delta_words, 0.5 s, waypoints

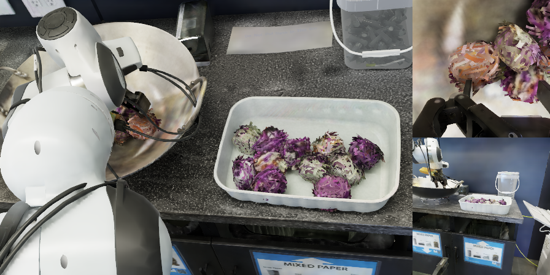R -345 760 706, -3 95 30, -90 -16 40, 79. Camera 873, -17 78 61, 98 21 0

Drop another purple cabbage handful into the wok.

R right 24 up 69 near 5 cw 2 tipleft 1 close 1
